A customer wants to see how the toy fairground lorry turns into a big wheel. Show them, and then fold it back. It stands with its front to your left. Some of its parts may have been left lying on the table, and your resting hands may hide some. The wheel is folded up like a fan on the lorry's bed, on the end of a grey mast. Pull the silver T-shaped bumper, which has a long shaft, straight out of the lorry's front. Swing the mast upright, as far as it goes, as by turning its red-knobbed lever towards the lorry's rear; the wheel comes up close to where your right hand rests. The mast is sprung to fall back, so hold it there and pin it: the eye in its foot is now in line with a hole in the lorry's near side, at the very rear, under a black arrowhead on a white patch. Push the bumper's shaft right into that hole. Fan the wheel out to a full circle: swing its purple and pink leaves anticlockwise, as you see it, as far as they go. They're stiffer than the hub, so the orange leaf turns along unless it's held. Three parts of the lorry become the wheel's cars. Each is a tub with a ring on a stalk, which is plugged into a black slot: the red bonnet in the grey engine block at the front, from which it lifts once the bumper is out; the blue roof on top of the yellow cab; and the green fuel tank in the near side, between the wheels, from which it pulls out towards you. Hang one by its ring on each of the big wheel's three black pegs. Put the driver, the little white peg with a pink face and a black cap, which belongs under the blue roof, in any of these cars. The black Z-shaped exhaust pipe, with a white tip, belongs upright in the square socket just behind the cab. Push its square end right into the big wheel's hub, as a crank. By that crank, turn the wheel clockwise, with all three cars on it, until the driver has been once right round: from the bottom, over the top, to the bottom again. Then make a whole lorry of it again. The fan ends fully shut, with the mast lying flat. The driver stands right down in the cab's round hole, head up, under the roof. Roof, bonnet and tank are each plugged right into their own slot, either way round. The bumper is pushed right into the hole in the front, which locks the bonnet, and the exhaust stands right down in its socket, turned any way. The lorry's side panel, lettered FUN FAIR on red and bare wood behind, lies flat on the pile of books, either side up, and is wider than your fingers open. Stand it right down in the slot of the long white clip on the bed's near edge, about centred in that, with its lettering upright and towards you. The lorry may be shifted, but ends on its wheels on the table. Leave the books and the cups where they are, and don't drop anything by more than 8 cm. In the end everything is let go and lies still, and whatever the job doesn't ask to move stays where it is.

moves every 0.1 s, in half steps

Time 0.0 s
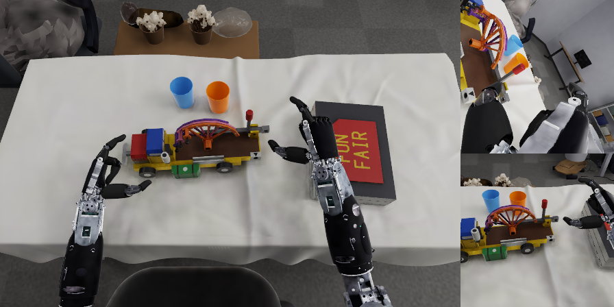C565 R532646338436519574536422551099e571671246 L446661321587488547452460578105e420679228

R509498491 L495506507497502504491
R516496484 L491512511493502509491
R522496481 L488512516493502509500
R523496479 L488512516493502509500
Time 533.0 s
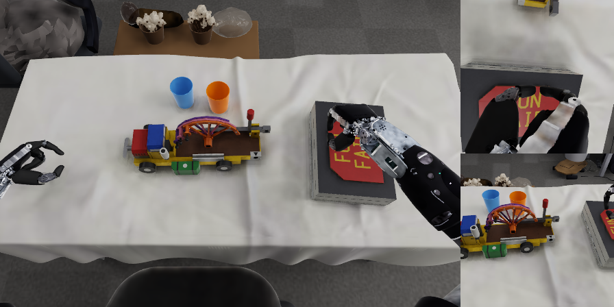C565 R560657337483595525497474596006e604622258 L398671324593530521487473595025e387626254

R531488502505498495500 L492496483505498495500
R531496502505498495500 L494496483505500493511e489510475
R533502502507496495500 L495494480505500491511e488510473
R534504501505494495500 L493494477503498492507
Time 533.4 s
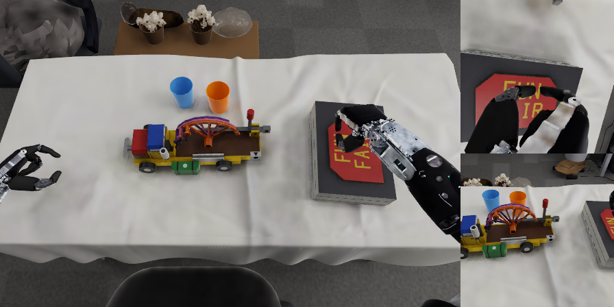C565 R565658337485595527491471595006e605620256 L397669321595524522485470594032e385627250

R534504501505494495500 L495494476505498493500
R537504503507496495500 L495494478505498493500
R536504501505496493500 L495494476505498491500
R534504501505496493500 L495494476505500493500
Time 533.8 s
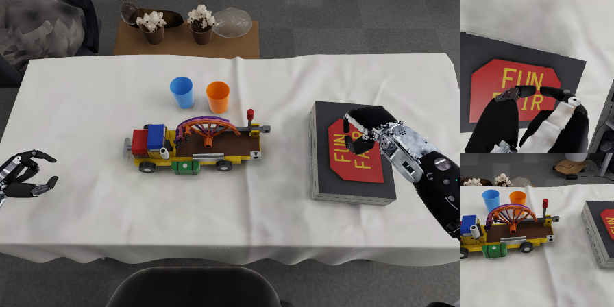C565 R571660337486595530485469594006e606620254 L397667316596517524483467593032e383628244

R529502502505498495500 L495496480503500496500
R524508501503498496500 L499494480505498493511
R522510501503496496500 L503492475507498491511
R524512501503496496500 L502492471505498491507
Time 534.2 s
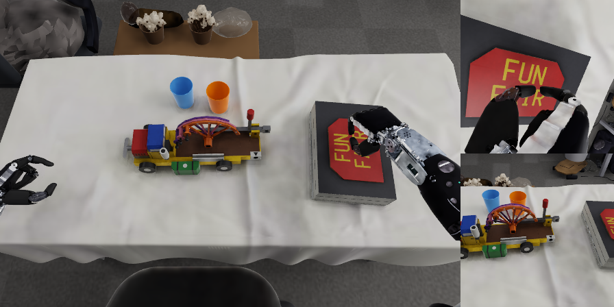C565 R575662337488594531481467592006e607620253 L397666312596511525481464591039e382630239

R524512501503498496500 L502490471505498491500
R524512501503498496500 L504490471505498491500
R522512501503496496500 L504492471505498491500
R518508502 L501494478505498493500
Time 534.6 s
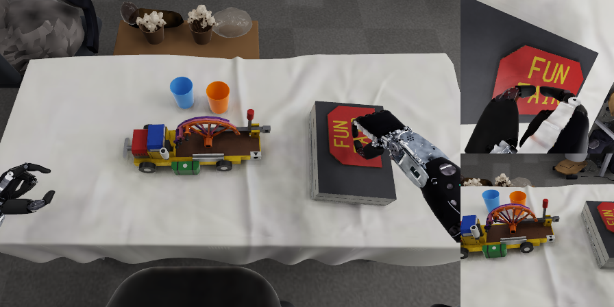C565 R578665336489594532477466591006e607621253 L398663307596504526477461589039e380631232

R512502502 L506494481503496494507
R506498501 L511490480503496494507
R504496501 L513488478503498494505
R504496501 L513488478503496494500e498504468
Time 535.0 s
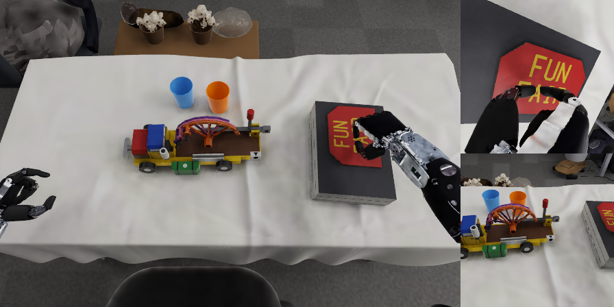C565 R579666336489594532477466591006e607621253 L401660303596498529473459587042e379630227

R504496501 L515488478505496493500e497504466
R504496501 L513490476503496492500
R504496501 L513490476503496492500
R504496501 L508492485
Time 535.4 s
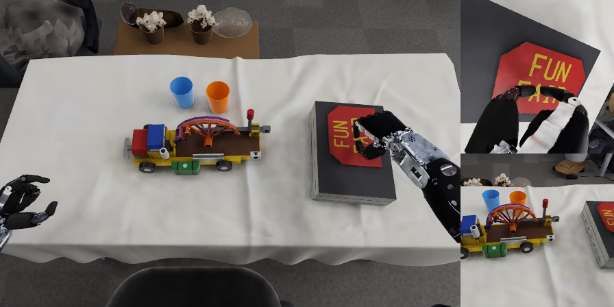C565 R579666336489594532477466591006e607621252 L404658299595491531468458585042e379630222

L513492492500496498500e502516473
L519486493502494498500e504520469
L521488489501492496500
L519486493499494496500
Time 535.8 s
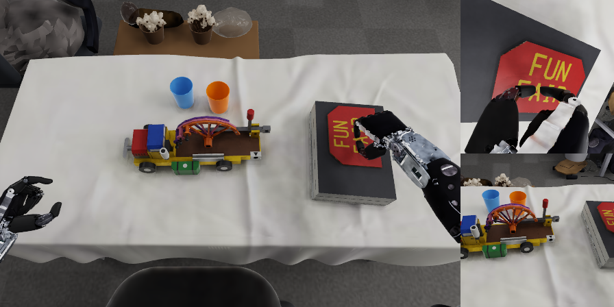C565 R579666336490594532477466591006e607621252 L408655298593489535463458583043e380632217

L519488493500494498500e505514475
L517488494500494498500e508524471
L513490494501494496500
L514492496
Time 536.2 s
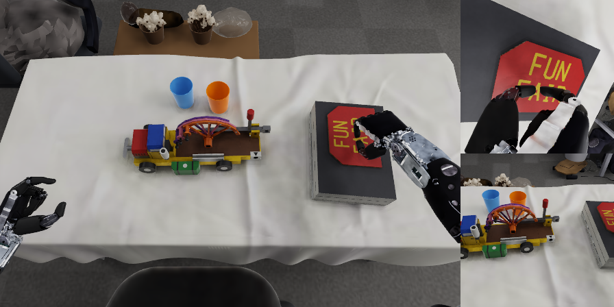C565 R579666337489594532477466591006e607621252 L411652297591487539460458581043e380634213

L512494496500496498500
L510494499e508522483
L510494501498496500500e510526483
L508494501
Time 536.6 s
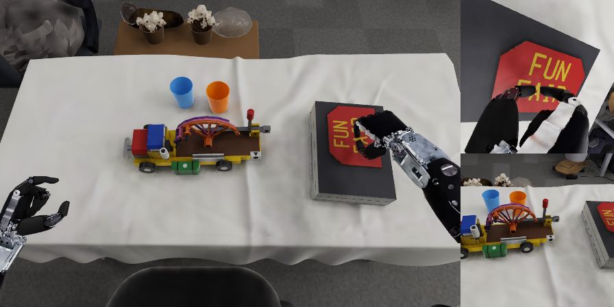C565 R579666337489594532477466591006e607621252 L414650298590486541457459580043e382637211

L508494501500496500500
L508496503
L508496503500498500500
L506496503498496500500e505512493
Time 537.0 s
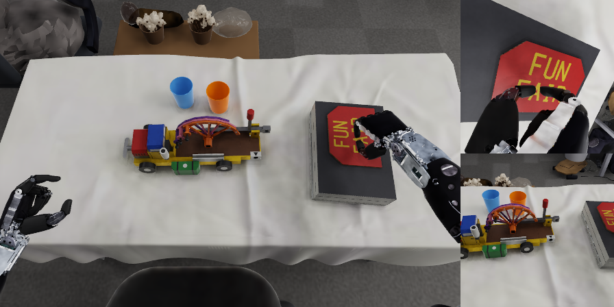C565 R579666337489594532477466591006e607621252 L415649298589487543455459579043e382637210

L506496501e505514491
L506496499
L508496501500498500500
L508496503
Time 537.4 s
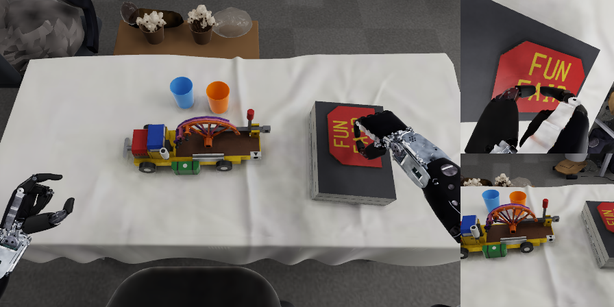C565 R579666337489594532477466591006e607621252 L417648299588487545454459579043e382639210

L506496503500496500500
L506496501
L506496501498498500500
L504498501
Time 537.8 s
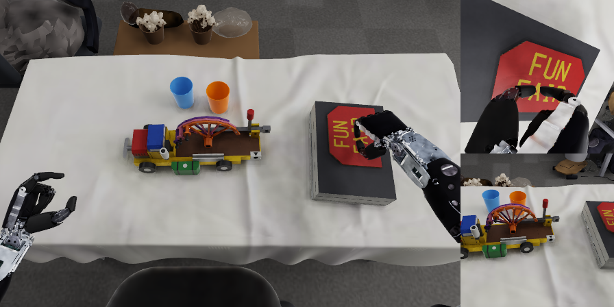C565 R579666337489594532477466591006e607621252 L418647299588487546452460578043e383639209

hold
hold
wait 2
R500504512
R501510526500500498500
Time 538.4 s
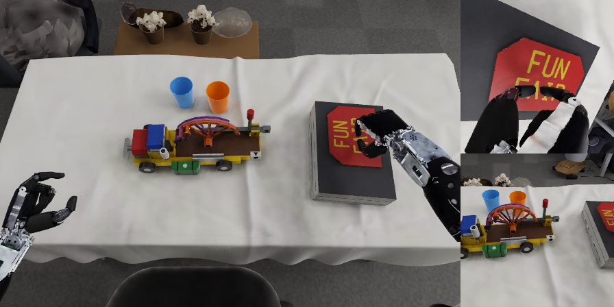C565 R580666338490594533478466591006e607621254 L418647299588487547452460578043e382639209

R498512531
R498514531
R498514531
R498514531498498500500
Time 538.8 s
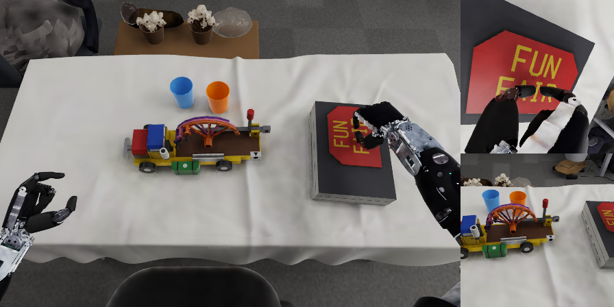C565 R581668345490594533477466591006e603624259 L418647299588487547452460578043e382639209

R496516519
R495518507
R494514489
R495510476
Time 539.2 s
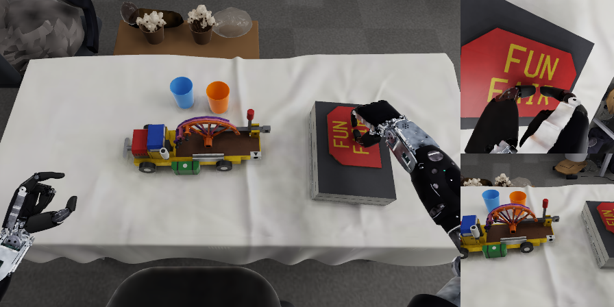C565 R580670346490594533477465591006e602625260 L418647299588487547452460578043e382639209

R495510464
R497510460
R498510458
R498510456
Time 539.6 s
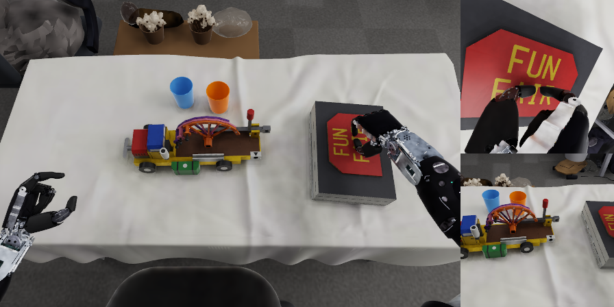C565 R580669339490594534477465591006e606624254 L418647299588487547452460578043e382639209

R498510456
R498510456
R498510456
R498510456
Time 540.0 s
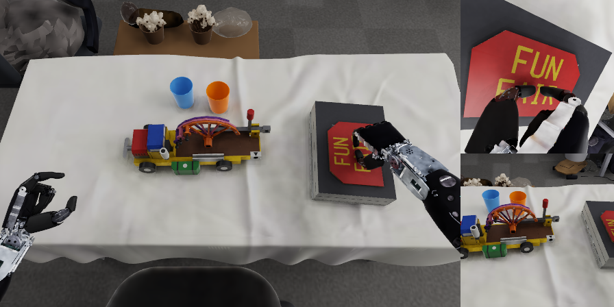C565 R579669331490594534477465591006e609621248 L418647299588487547452460578043e382639209

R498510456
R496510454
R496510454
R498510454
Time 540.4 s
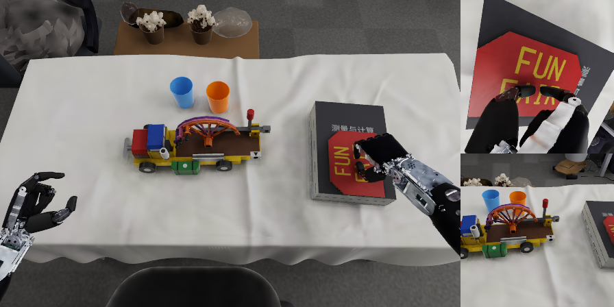C565 R579670323490594534477465591006e612617243 L418647299588487547452460578043e382639209

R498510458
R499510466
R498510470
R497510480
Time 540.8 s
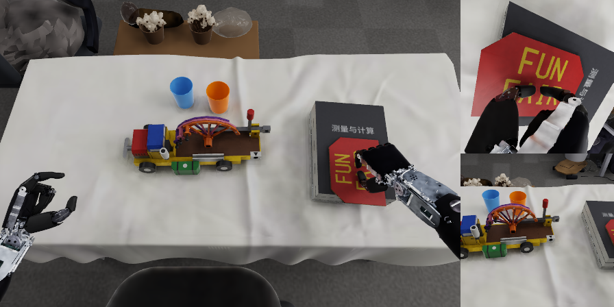C565 R578670318490594534477465591006e613614239 L418647299588487547452460578043e382639209

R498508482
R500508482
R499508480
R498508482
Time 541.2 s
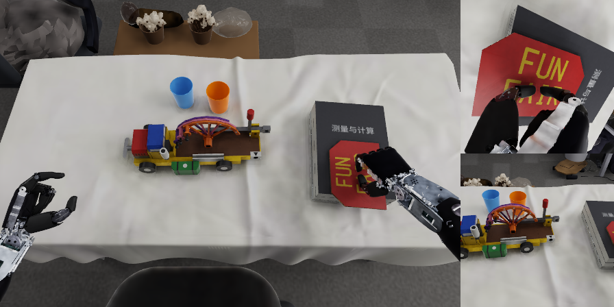C565 R578670316490594534477465591006e613613237 L418647299588487547452460578043e382639209

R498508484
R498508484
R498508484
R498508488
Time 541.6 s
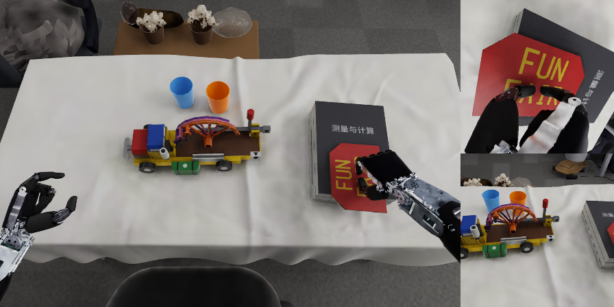C565 R578670314490594534477465591006e613612236 L418647299588487547452460578043e382639209

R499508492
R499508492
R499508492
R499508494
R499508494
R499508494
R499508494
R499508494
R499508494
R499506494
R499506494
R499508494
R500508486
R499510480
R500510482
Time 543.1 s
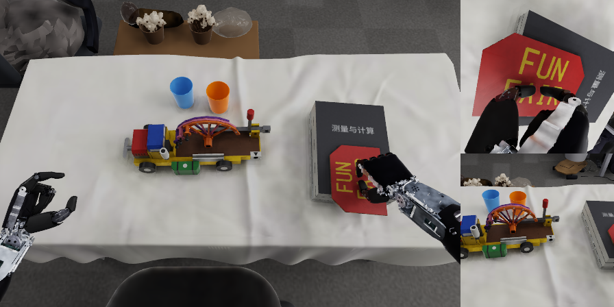C565 R578670312490593534477464591006e614611235 L418647299588487547452460578043e382639209

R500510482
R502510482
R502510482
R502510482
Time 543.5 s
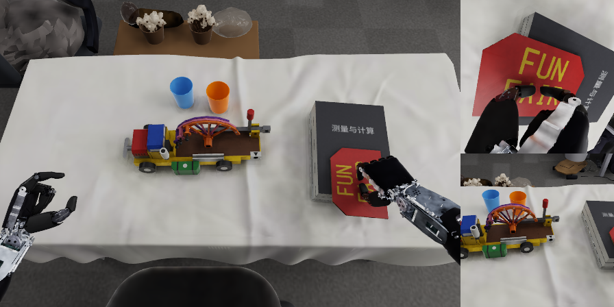C565 R578670310490593534477464590007e614610234 L418647299588487547452460578043e382639209

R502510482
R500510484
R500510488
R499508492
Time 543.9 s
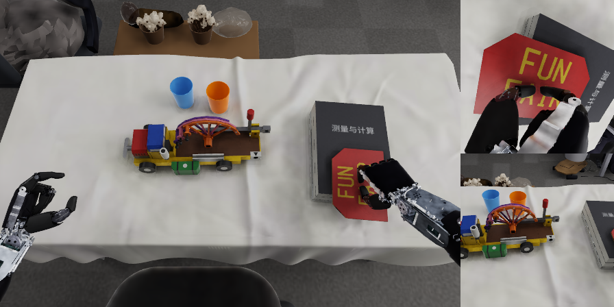C565 R578670309490594534477465591007e614609233 L418647299588487547452460578043e382639209

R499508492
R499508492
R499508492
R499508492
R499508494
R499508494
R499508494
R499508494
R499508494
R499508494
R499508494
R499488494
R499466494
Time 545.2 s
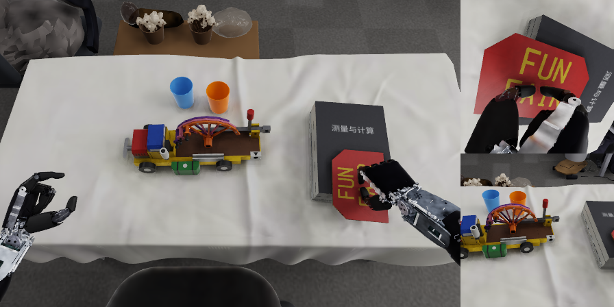C565 R578669308490594532477467591007e614608233 L418647299588487547452460578043e382639209

R499452506499504506500
R496452519500510514500
R502466516495516523505
R509478509490520528505
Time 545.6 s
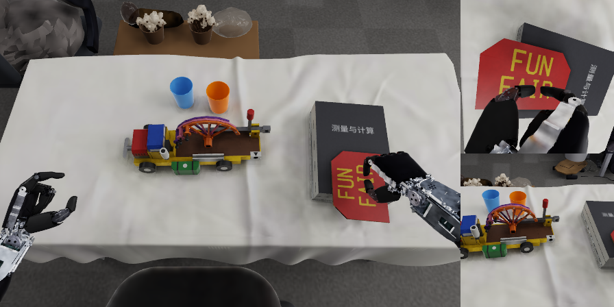C565 R578661310480593530490468594008e614605232 L418647299588487547452460578043e382639209

R514490502487520526505
R514494498487520526500
R515496494485522526505
R517498494485522526500
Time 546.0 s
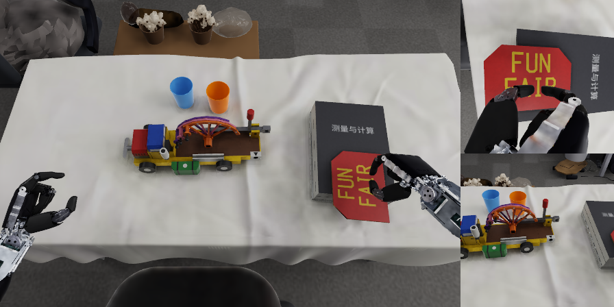C565 R581660309465591524511478597011e614604230 L418647299588487547452460578043e382639209

R517500492487522526505
R517502490487524526500
R519502489485524526500
R519504489485522524500
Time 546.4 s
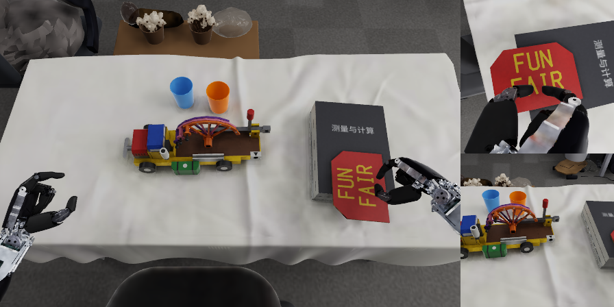C565 R584660307452585522530493595012e614602228 L418647299588487547452460578043e382639209

R519504489487522524505
R516504488487524526505
R518506487487524526505
R518506487487522526500
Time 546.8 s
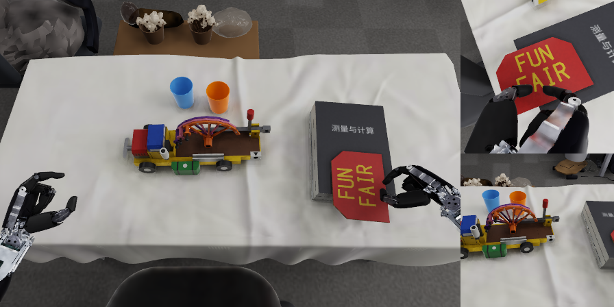C565 R587661305439576523546510588015e614601227 L418647299588487547452460578043e382639209

R516506488487522524505
R516508488487524526500
R516508486487524526505
R516508486487524526500
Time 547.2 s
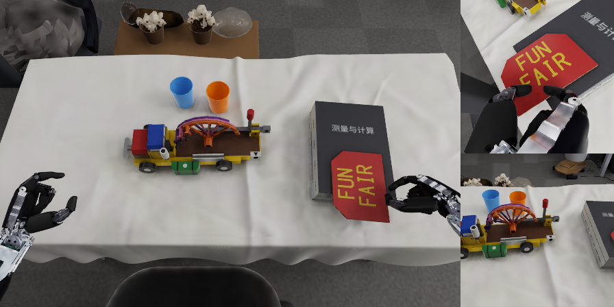C565 R590663302430565528557528577017e613600226 L418647299588487547452460578043e382639209

R516508486489524526500
R514508486489524526500
R514508486487522526505
R515508488487522526505
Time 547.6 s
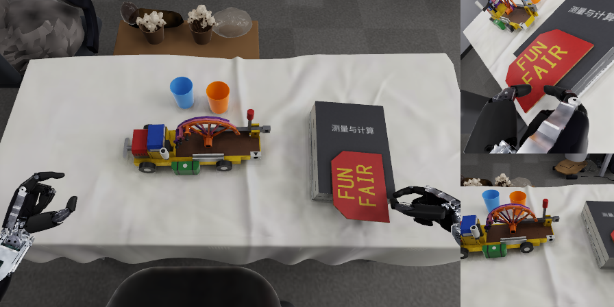C565 R593664299423553536562546563018e613599225 L418647299588487547452460578043e382639209

R513510488489524526505
R510510487489524526500
R510510487490522528500
R508510487490522528500
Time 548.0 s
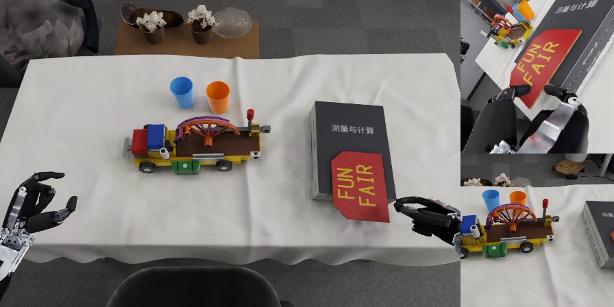C565 R596666297421541546561563548020e613600224 L418647299588487547452460578043e382639209

R509510489490524528505
R507510489492524527505
R504512487492522529500
R502512488490522530500
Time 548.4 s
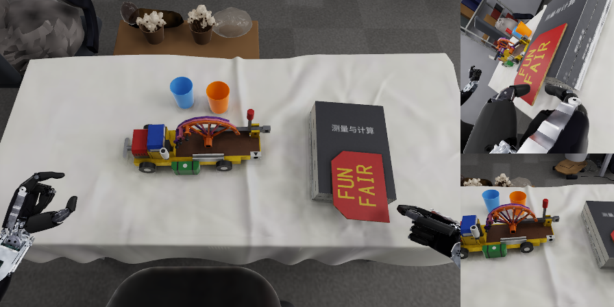C565 R598668294423528558553578533022e614601222 L418647299588487547452460578044e382639209

R503512490490522530500
R501510492492522531500
R499510492492520531500
R495510493494520531500
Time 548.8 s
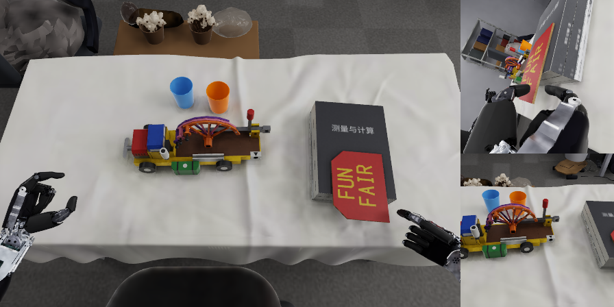C565 R598670293429515568538590520022e614604221 L418647299588487547452460578044e382639209

R493510495494520531500
R491512495494518533500
R486510500495516535500
R482508502496516533500
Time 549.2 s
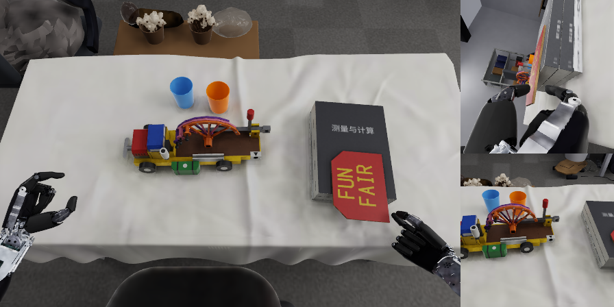C565 R597672292437502577518598512022e615608218 L418647299588487547452460578044e382639209

R488504502499508520500
R488504502500504514500
R489502506502504512500
R489502506502502512500
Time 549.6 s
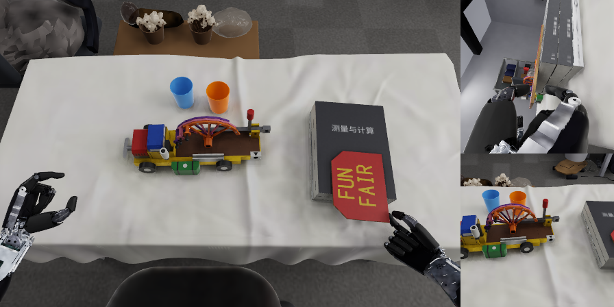C565 R595673292440496580508599511022e615612217 L418647299588487547452460578044e382639209

R489500506502502512500
R489500506502504512500
R489500506502504514500
R491498505501502510500
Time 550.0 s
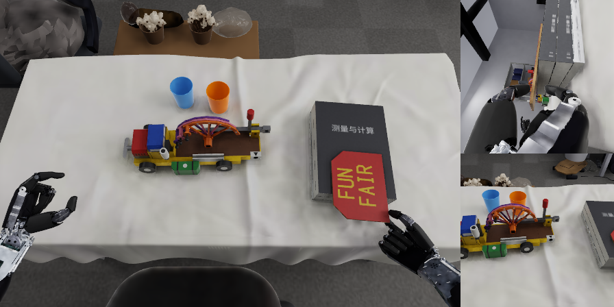C565 R593674293442491581500599511022e615614216 L418647299588487547452460578044e382639209

R497498504
R498498502
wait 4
R491492511488500502500
R485484520474500501500
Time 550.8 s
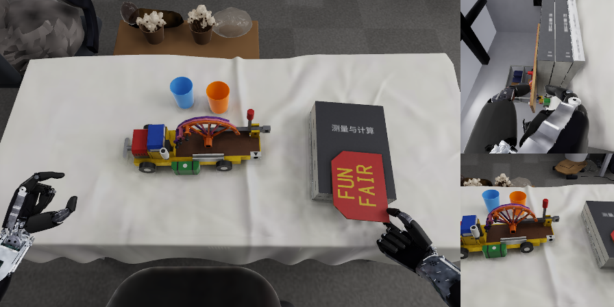C565 R592673294443495582498600504022e615614217 L418647299588487547452460578044e382639209

R481484527484498500500
R481492527
R486498516
R495498507502500500474e499518490
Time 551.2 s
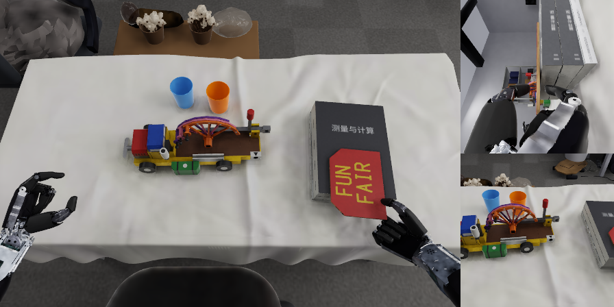C565 R589672299442499582499600501015e615614218 L418647299588487547452460578044e382639209

R498500502500500500474e498514488
R500502498500500502494
hold
hold
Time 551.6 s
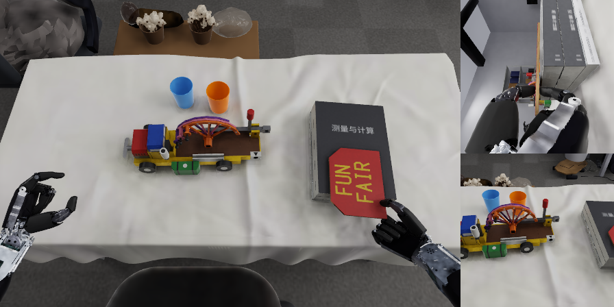C565 R588671299442498582498600501004e615615217 L418647299588487547452460578044e382639209

hold
R500488498
R500476500
R500468502
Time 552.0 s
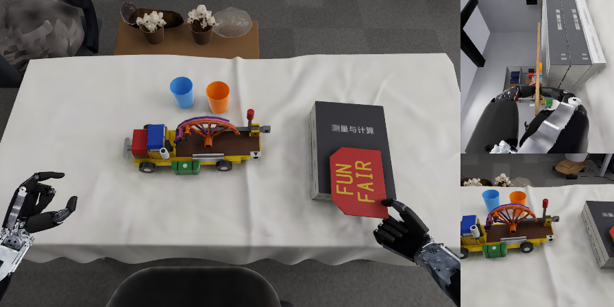C565 R588669299442498582498600501004e615613217 L418647299588487547452460578044e382639209

R502468502
R500480500e499490490
R500492500e498504488
hold
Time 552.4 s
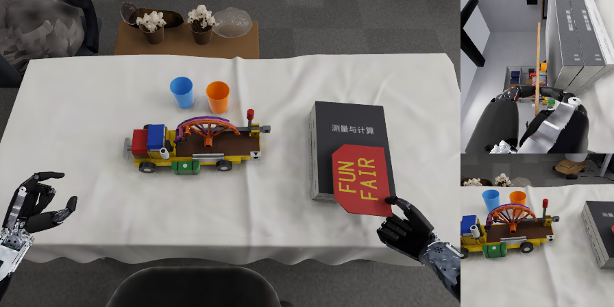C565 R589665299442499582498600501004e615610216 L418647299588487547452460578044e382639209

hold
hold
R488496500504500501500 L512498502
R476492499508500503500 L523494505498502498500
R471490498511502505500 L527492504496504499500
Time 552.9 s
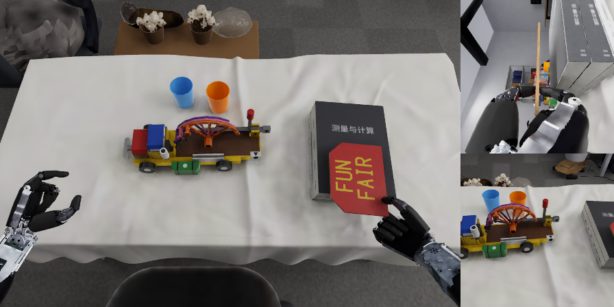C565 R586664299443495582497600505004e614611216 L421647300588488546453461579044e382639210

R471492498511502505500e497530480 L527492504
R471494496510502503500e497536476 L527492506498502498500
R482494498506502503500 L521494503
R484494500506502503500 L521494503496504497496
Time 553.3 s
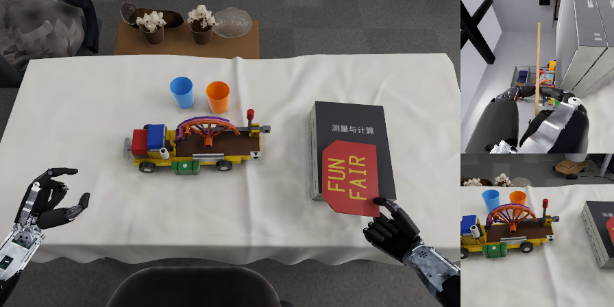C565 R581663298444488582496599511004e614616213 L426645301588488545454464581044e382640212

R482492500510502503500 L525494505494504497500
R478492499511502505500 L527490506496504499500
R478492499509502505500e494536483 L527490506496504499500
R478492501509502505500e492538483 L529490506496504497500
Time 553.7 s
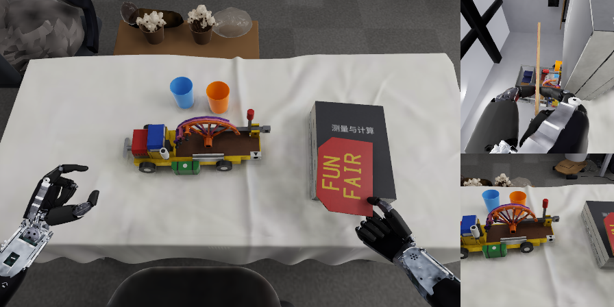C565 R577661298445482582494598518004e613621211 L431644302589489543455468584044e382640214

R480492501511504505500 L529492506494504497500
R478492501511502505500 L529492506494506497500
R482496500506500503500 L521492503
R484494502508502503500 L521492503498504498500
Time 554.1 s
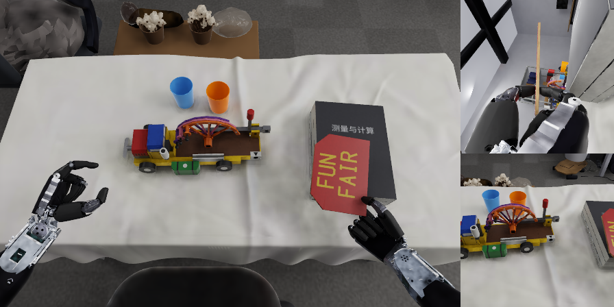C565 R573660298447475581492597524004e612626209 L436643303590489541458472586044e382641217

R482494502511502505500 L525492505494504499500
R480492501511502505500 L529490506494506497500
R480492501509504505500 L529490506494506497500
R480492501509502505500 L529490506494506497500
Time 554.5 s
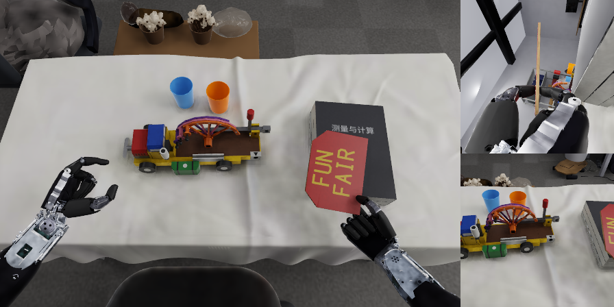C565 R570659299450468580490594531004e611630209 L442641304592490539460477589044e383642220

R480494503511502505500 L529490506494506497500
R480494503511504505500 L529492504494504497500
R484494502506502503500 L521492503496504497500
R484494502506502503500 L521492503496504497496
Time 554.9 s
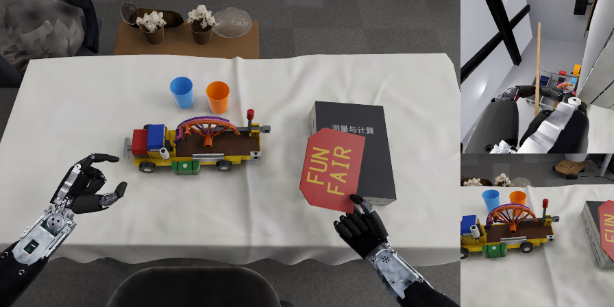C565 R566657299452462579488592538004e610635209 L447640305593490536462482591044e383644223

R482494502508502503500 L525492505494506497500
R480494503509502505500 L529490506494506497500
R482492502511502505500 L529490506494506497500
R482492502511502505500 L529490506494506497500
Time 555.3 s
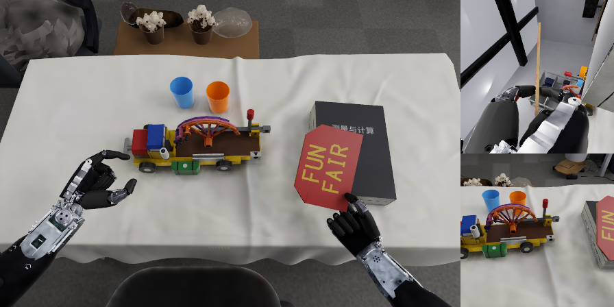C565 R563656299455455577487589544004e608639210 L452639306594490533466488593042e385646227

R482494502509504505500e486532500 L529490506494506497500
R480494503509504505500e484532500 L529490506494506497500
R486494502508502503500 L521492503496504497500
R486494504508502503500 L521492503496504497500
